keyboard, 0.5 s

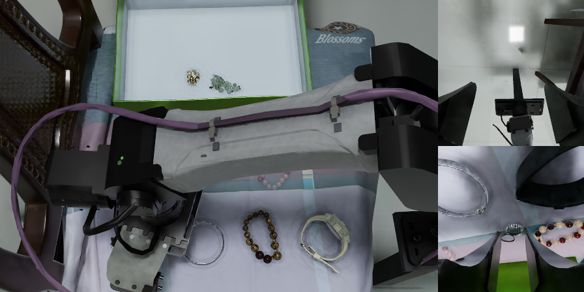R -57 678 188, 1 100 0, -97 1 26, 30. L -500 398 366, -1 89 45, 100 -2 5, 87. Camera 698, 0 93 36, 100 0 0

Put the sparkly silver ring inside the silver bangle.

R> a1 f5
